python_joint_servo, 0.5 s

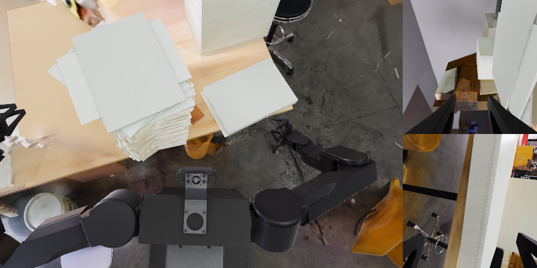R joints -48 56 113 -68 18 -39 -15, 419 -330 37, 64 64 -42, 29 30 91, 96. L joints 110 -110 -83 96 -5 -27 72, 256 481 565, 56 -83 0, 0 0 -100, 34. Camera 0 -14 1223, 30 1 -95, 3 -100 0
right.servo_j([-0.836, 0.986, 1.968, -1.181, 0.323, -0.676, -0.261])
right.gripper.move(0.096)
left.servo_j([1.926, -1.923, -1.450, 1.667, -0.091, -0.463, 1.264])
left.gripper.move(0.034)

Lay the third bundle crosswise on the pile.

right.servo_j([-0.803, 0.939, 1.957, -1.105, 0.298, -0.705, -0.284])
right.gripper.move(0.097)
left.gripper.move(0.035)
